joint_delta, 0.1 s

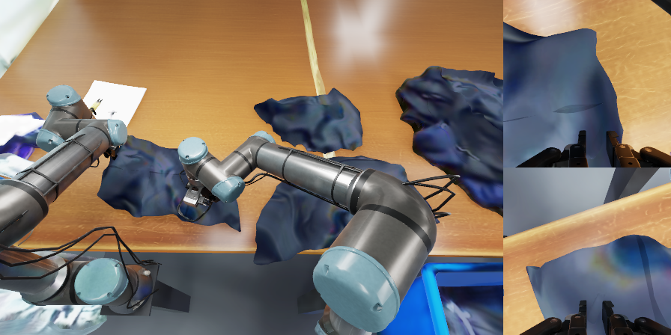R joints 138 -74 101 -117 -90 66, 281 125 141, 0 0 -100, 32 95 0, 20. L joints 91 -88 117 -119 -90 18, 457 517 150, 0 0 -100, 30 95 0, 25. Camera -100 -21 1004, 51 -1 -86, 1 -100 1

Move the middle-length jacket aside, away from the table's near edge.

R494486476535500494480 L497488473539500492475
